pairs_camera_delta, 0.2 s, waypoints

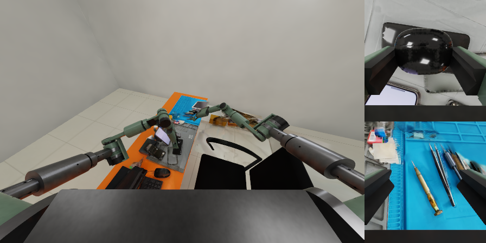R 95 -54 1005, -63 18 76, 43 -73 53, 73. L -40 173 804, 22 67 71, 3 72 -69, 60. Base. Camera 753, -1 -69 -73

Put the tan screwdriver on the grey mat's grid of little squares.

R: position x=+1 y=+0 z=+0 grip=-15 | L: position x=+2 y=+11 z=+11 rotation rx=-0.2 ry=+0.4 rz=+0.1 grip=-7 | base forward=+0 left=+0 turn_left=+0.0
